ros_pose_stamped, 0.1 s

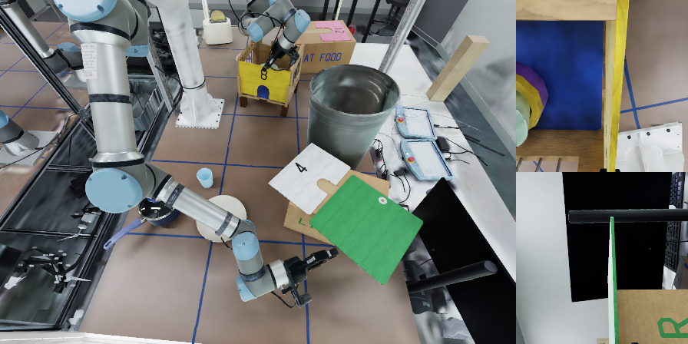R 647 -906 222, 91 41 1, 1 0 -100, 24. L 387 32 298, -52 16 -84, -28 -96 -1, 5. Camera 413 -1126 991, -3 57 -82, 100 5 0
right_pose: {position: {x: 0.6465, y: -0.9060, z: 0.2223}, orientation: {x: -0.592, y: 0.382, z: -0.384, w: 0.596}}
right_gripper: {position: 0.0243}
left_pose: {position: {x: 0.3869, y: 0.0321, z: 0.2976}, orientation: {x: -0.950, y: 0.132, z: 0.281, w: 0.046}}
left_gripper: {position: 0.0051}

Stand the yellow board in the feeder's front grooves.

right_pose: {position: {x: 0.6467, y: -0.9060, z: 0.2224}, orientation: {x: -0.593, y: 0.382, z: -0.384, w: 0.596}}
right_gripper: {position: 0.0237}
left_pose: {position: {x: 0.3859, y: 0.0322, z: 0.2879}, orientation: {x: -0.950, y: 0.133, z: 0.280, w: 0.047}}
left_gripper: {position: 0.0000}
